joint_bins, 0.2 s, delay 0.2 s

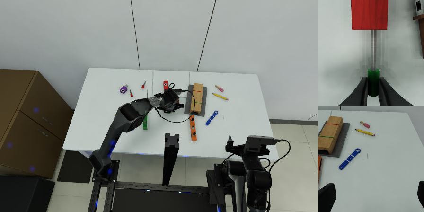R joints -4 -1 -27 -4 65 -2, 108 -328 235, 81 -12 -57, -8 -99 10, 100. L joints -44 131 -99 9 58 -56, 347 -7 30, 12 1 -99, 9 -100 0, 12. Camera -179 21 1016, 49 3 -87, 4 -100 -1

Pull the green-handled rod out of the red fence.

128 128 128 128 128 128 255 125 125 133 129 126 125 0
